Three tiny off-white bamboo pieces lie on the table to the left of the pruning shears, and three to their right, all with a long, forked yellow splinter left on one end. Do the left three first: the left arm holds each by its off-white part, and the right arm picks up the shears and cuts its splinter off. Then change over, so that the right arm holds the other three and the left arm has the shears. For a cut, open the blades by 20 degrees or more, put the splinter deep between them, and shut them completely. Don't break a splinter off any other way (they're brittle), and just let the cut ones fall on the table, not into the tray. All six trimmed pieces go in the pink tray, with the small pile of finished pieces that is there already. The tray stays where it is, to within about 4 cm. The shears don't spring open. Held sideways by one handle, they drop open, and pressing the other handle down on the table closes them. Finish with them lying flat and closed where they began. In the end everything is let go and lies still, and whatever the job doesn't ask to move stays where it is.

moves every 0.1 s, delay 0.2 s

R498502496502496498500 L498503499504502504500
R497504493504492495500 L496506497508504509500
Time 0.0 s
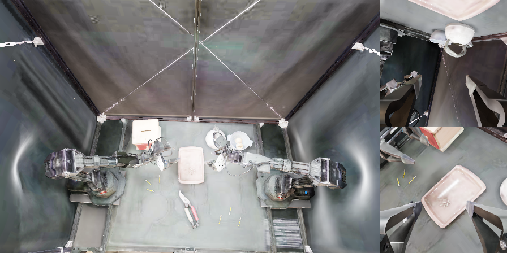C564 R526762334434571525440471426064 L488772343588534534458520589064

R493507485508485491500 L492511495514509517494
R490507480510480489500 L490513492518513521494
R485507471513472487493 L489514489522520527490
R483509468515466485493 L488516487524525531493
R480512462518459483491 L487517486523531532490
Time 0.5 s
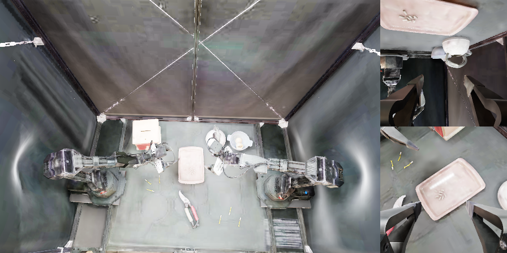C564 R525768330440577521452487413063 L483779342581549531469492595057

R478515457518454481494 L486518486521535532493
R476517452519448480492 L486518485515539530490
R476519450518445479494 L486520485509539528493
R476519449516443481492 L485521487503539525490
R476519448514442482494 L485522487500541523493
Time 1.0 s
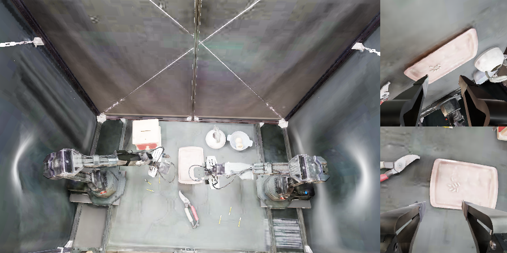C564 R518777314457590509521520404050 L475790335560579514536458583041

R476518448512442483492 L485521487493542519490
R477518448510442484494 L486520487488543516493
R478517449507444486492 L488517488485537510492
R478516450505446487494 L490514489483531506495
R480514455502452490493 L493509491485522502495
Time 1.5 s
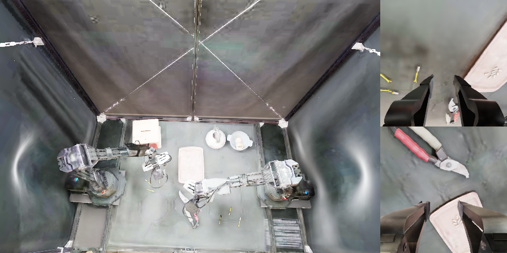C564 R509790294483599502593517466037 L467802330528594481591481537026

R483513459501458492500 L496505494487516500500
R486512467500467495500 L500500497492508499500
R489512472499473496500 L503498499495502499500
R492510481498484499500 L504496499
R495508488498493501500 L504496500
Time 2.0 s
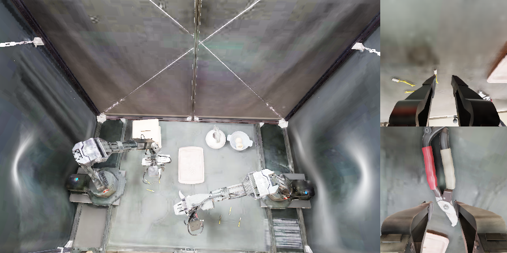C564 R502801279499600502595500532030 L463807327514590458599489510021

R496500491499498502500 L503495500
R497494492 L504495500
R498492492 L503496501
R498491493 L502497501
R498490493 L501498501
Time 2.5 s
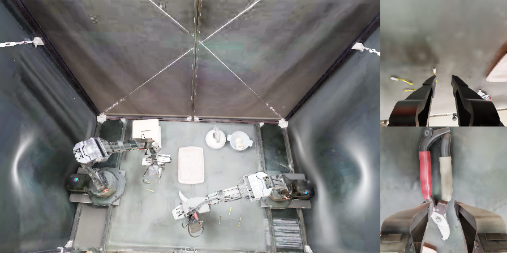C564 R501806277501600501591499541030 L464806326514589457599489511021

R497489492499499503500
R498491493
R498491496
R498492499
R498493500
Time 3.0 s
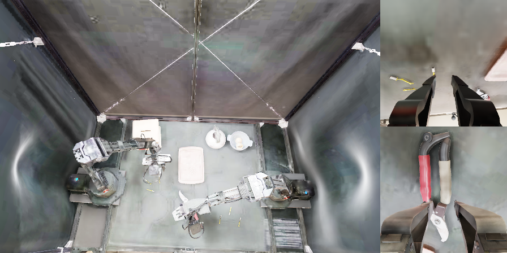C564 R501806276501600501591499542030 L464806327515589457599489511021

R499496500
R499498500
hold
hold
hold
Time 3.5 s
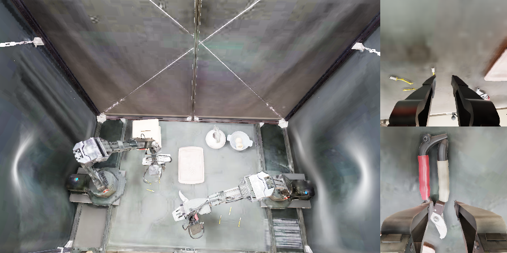C564 R501804275499600501591500542030 L464806327515589457599489511021

R501502497 L495504495498501504500
R502505494499500499500 L490507489495501508500
R502509494 L488514488495501510500
R503512495 L490519488495501509500
R503516498 L494517491497501506500
R504519499 L496513494498501504500
R506522500501499497500 L498508496
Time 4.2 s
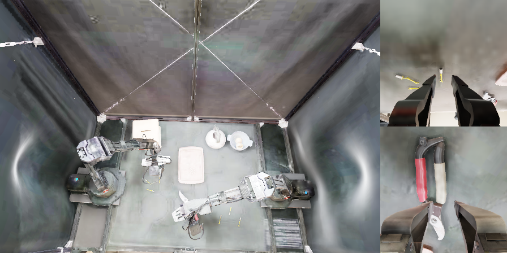C564 R500804274497600499591503541030 L461809324508588452599497511021

R507523500501499497500 L498506496
R508521500501499497500 L499504497
R507519500501499497500 L499504497
R508517500501499496500 L499504496
R508516500502499496500 L499504496
